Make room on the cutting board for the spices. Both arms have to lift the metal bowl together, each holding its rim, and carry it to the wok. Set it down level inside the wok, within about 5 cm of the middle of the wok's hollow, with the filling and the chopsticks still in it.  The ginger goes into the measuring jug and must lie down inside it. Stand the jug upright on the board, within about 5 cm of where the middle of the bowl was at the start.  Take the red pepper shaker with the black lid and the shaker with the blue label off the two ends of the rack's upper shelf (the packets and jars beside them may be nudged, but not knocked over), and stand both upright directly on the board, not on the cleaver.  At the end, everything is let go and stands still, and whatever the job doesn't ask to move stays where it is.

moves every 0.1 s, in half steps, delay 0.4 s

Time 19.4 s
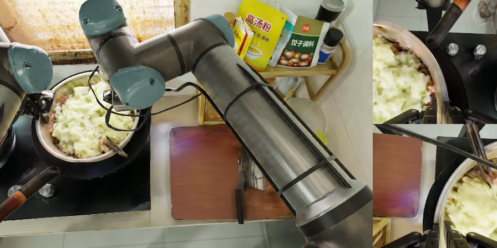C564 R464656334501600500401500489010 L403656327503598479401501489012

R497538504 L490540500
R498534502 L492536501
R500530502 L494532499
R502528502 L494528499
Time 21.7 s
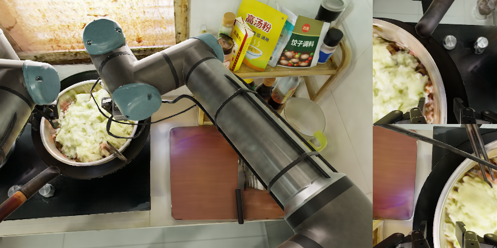C564 R462667335501600500401501490046 L399667328502598479401500490046

R503456496500500502510 L503456492508500501500
R506458491500500502510 L506458487516500501500
R513464484500500502510 L511462482524500502500
R516468478500500500510 L514468476532500503500
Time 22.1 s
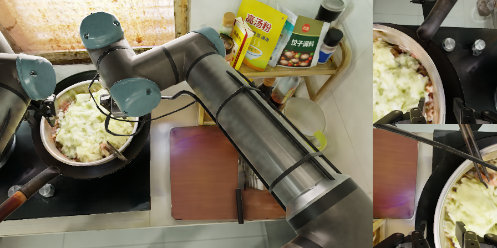C564 R462663334501600500401501490046 L399663327502598479401500490046

R520472475502500500506 L517472472536500504500
R523478471 L517474470538500504500
R525480470 L518474468538500504500
R525482470 L518476468538500504500
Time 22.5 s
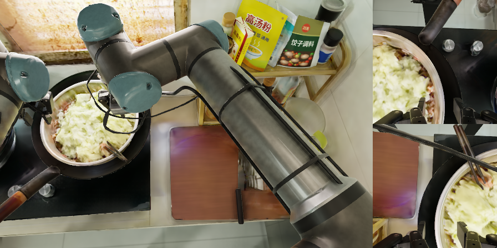C564 R463658334500600500401500490053 L400657326501599484401500490046

R520486477 L515482474530500503500
R520488479 L512482476528500503500
R518490479 L512484478526500502500
R517490481 L512486480524500502500
